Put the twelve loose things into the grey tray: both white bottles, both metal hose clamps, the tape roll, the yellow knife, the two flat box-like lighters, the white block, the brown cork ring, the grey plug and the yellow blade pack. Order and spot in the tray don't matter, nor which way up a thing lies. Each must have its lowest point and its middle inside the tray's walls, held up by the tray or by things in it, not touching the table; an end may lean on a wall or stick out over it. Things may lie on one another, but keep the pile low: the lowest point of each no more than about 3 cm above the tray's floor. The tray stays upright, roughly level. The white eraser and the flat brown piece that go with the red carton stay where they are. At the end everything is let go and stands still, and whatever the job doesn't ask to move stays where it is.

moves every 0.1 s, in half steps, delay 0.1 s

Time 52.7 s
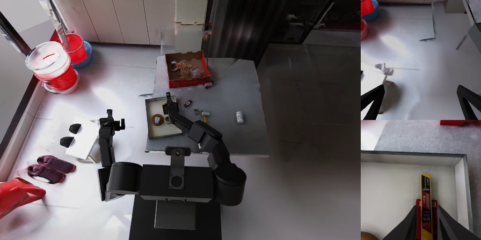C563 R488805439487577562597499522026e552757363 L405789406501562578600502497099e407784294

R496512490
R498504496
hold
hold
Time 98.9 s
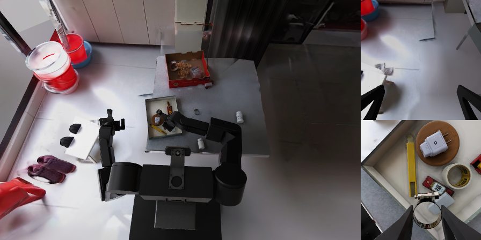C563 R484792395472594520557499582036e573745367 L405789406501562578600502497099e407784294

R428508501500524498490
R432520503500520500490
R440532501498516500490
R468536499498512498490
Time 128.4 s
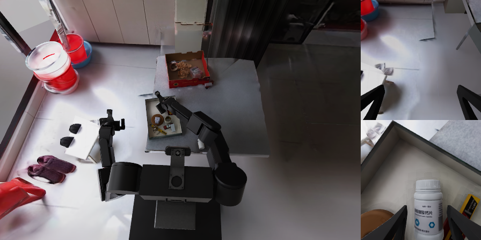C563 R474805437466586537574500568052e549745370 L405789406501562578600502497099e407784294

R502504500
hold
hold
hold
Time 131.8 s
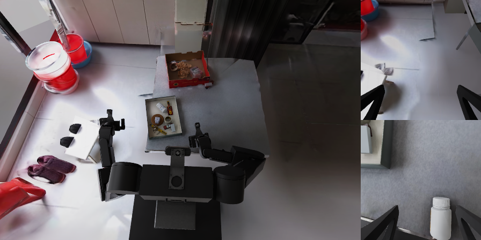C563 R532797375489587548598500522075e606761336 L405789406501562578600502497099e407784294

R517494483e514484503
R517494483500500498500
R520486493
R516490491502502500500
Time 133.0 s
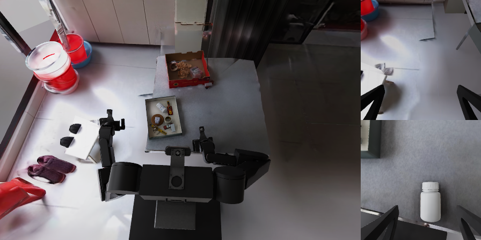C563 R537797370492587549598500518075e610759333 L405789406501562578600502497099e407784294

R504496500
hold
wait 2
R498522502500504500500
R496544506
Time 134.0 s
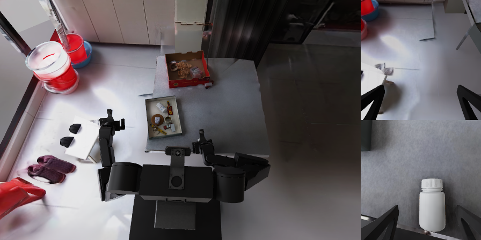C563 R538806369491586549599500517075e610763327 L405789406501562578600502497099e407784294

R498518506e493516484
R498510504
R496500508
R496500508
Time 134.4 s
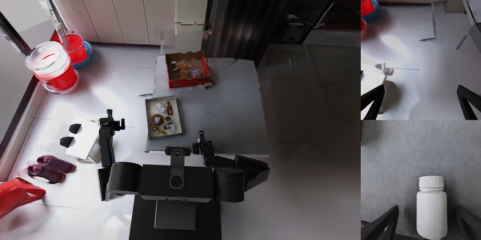C563 R538809369492587548599500517075e610765324 L405789406501562578600502497099e407784294

R496500508
R496500508
R496500506500502502460
R498500504500502502460
R500502500500502500460
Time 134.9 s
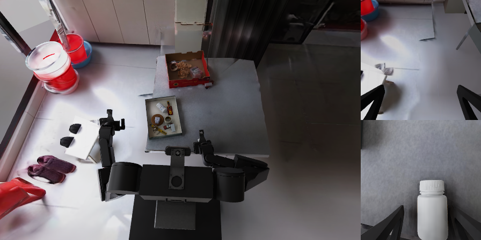C563 R538809370492587549599500516051e609765325 L405789406501562578600502497099e407784294

R500504496498500500460
R498504496498500500467
R500504496500500500467
R498502496500500500467
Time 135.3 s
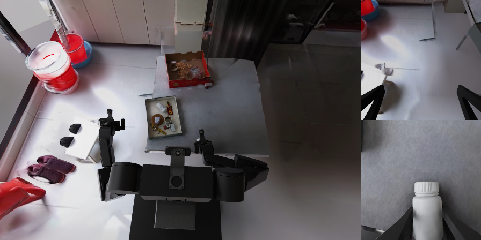C563 R538809371492586550599501515034e609765325 L405789406501562578600502497099e407784294

R500484496
R500462498
R480430511
R459400528506496502490
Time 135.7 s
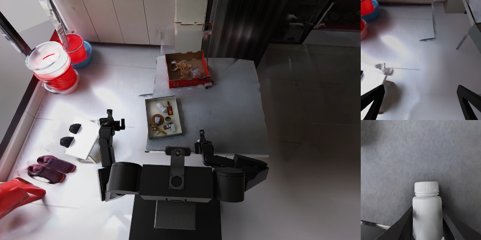C563 R539807368495589546599499513034e608764327 L405789406501562578600502497099e407784294

R459424530508494504490
R475464515508492504490
R502498494
R506498494
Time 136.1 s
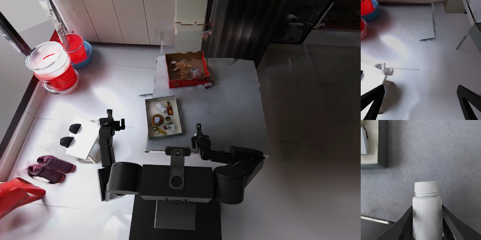C563 R533796373492587549599500515034e604760337 L405789406501562578600502497099e407784294

R506498496
R504496498
R504496498
hold
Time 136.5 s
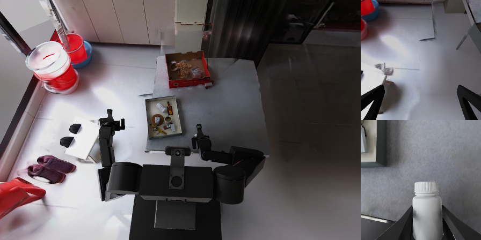C563 R533796373493587549599500515034e605760337 L405789406501562578600502497099e407784294

hold
hold
hold
R479488513500494500490
R457478524500486500490
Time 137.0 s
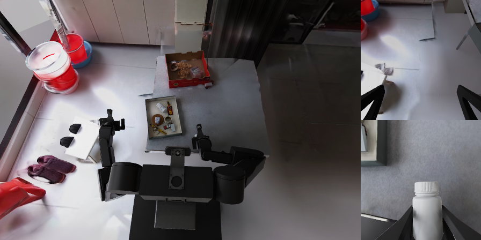C563 R533796372492587548599500516034e604760338 L405789406501562578600502497099e407784294

R438472539504482502490
R432476541504482504490
R438488539502484502490e456482552
R440490545502486500490e456478554
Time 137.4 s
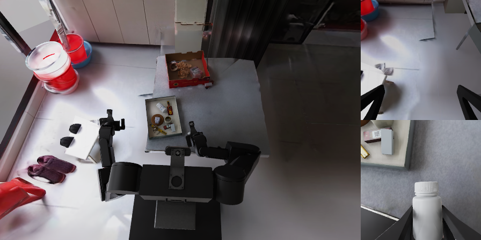C563 R522793376484588546595502530034e599758344 L405789406501562578600502497099e407784294

R438488547506484498490
R434498539502484500490
R438500539500484500490
R440492549504486500490e458480540
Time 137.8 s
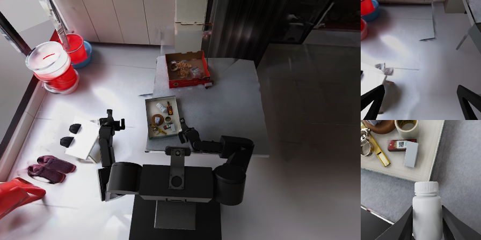C563 R510793381479588543590501543034e591756352 L405789406501562578600502497099e407784294

R440488551504488502490e458478540
R438490549504484500490
R438498539502484500490
R438496543502486500490
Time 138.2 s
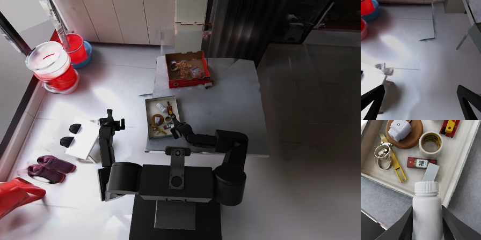C563 R498792387473587540584501555034e584753358 L405789406501562578600502497099e407784294

R438496547502486500490
R438496551504488502490
R448514544502490502490
R458524540500492500490
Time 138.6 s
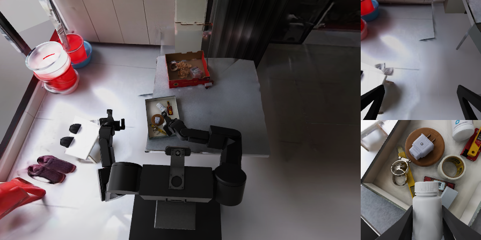C563 R485794393467587537576500565034e576752362 L405789406501562578600502497099e407784294

R477520531
R489520523
R493522514
R492528508
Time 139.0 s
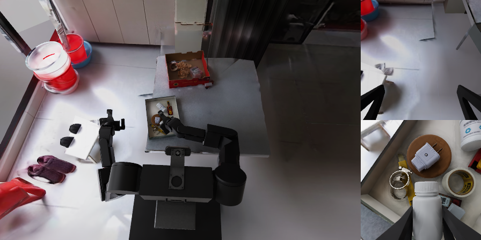C563 R482798398467587537574500567034e572753363 L405789406501562578600502497099e407784294

R490526502498500500490
R490524498
R492520498
R494520498
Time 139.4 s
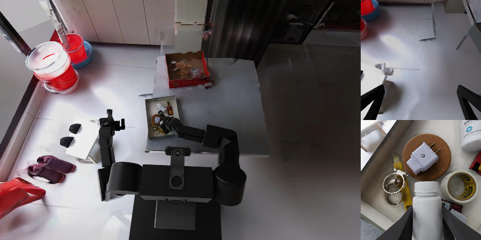C563 R481801399467586538574499567034e571754362 L405789406501562578600502497099e407784294

R492522496
R494518496
R492516494
R492514496
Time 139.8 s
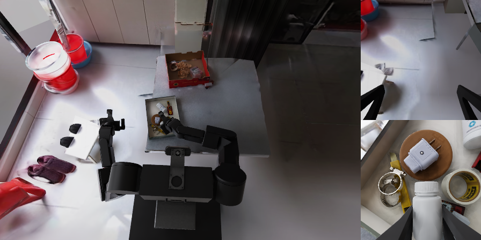C563 R482804399467586538574499567034e571755362 L405789406501562578600502497099e407784294

R492512496498498500515
R492508496498500500515
R492506496498500500513
R492506496
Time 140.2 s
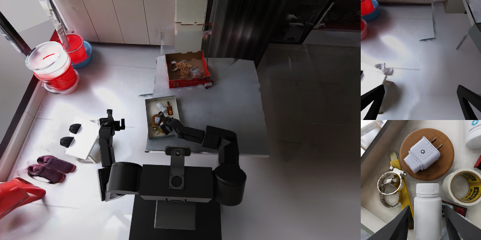C563 R481804399466586537574500568046e571755362 L405789406501562578600502497099e407784294

R492506496
R494506496
R498504496
hold
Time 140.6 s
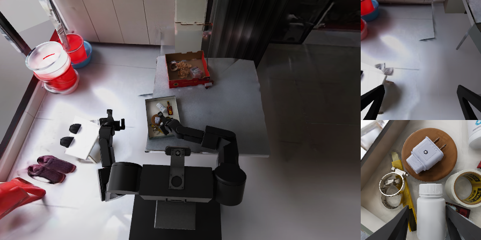C563 R481805399466587537574500568047e570756362 L405789406501562578600502497099e407784294

hold
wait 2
R502464504
R506428506
R514398507506500504500
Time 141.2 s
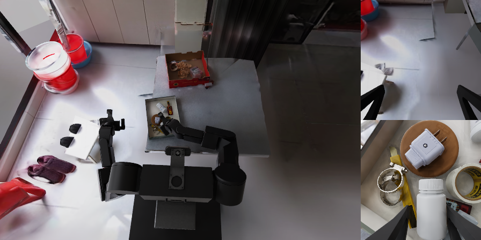C563 R481805397468589534574501567047e571755362 L405789406501562578600502497099e407784294

R525380511508500506500
R548408504506500504500
R558432497506500504500
R560450489504500504527
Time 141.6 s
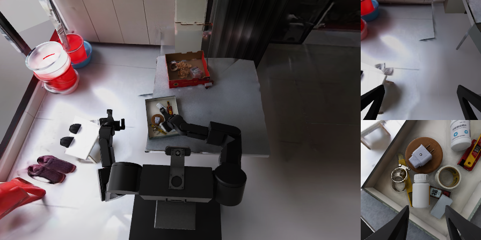C563 R487789396468588535574501568047e576748364 L405789406501562578600502497099e407784294

R550454492504500504527
R538456494506500504515
R530460499506500504528
R526466503506500502527
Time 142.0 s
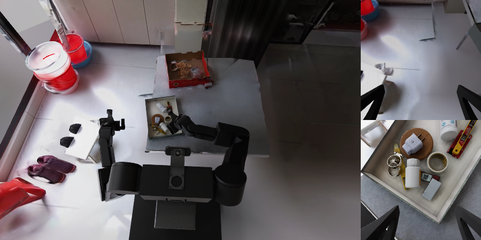C563 R496785393467588534573501568080e586746362 L405789406501562578600502497099e407784294

R524470507504502502514
R520470507
R520472507
R520472507e522472503
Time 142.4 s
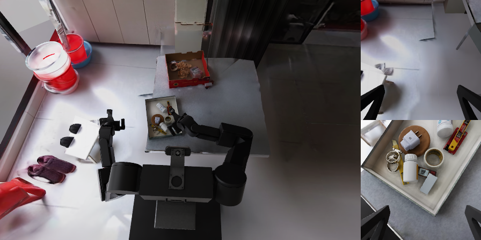C563 R499783392467588534574501568099e589745361 L405789406501562578600502497099e407784294

R518472507e522470505
R520472509508498500500
R512484501
R508490502
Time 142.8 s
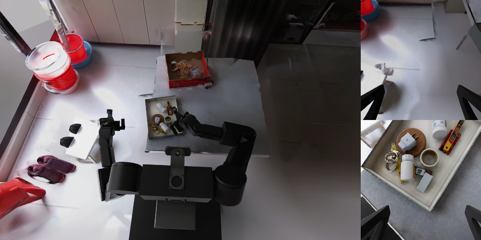C563 R502780392466587535574501567099e592742361 L405789406501562578600502497099e407784294

R504490502
R504488502
R504488502
R504490506
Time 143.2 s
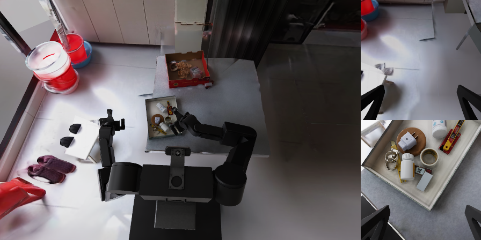C563 R502780392466587536574501568099e593742360 L405789406501562578600502497099e407784294

R504494506
R502496502
hold
hold
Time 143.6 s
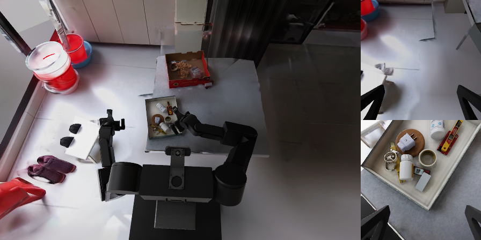C563 R503779392466587536574501568099e593741361 L405789406501562578600502497099e407784294

hold
hold
hold
hold
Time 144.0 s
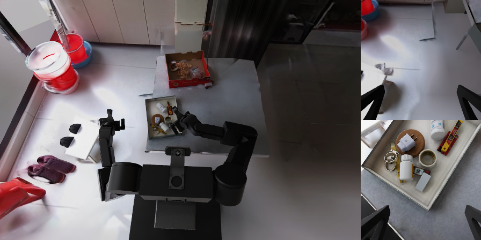C563 R503779392466587536574500568099e593741361 L405789406501562578600502497099e407784294

hold
hold
hold
hold
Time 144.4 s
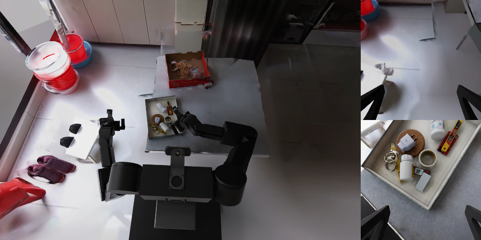C563 R503779392466587536574500568099e593741361 L405789406501562578600502497099e407784294

hold
hold
hold
hold
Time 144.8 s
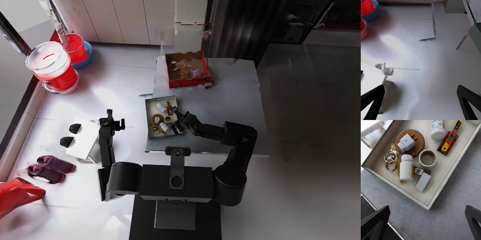C563 R503779392466587536574500568099e593741361 L405789406501562578600502497099e407784294

done
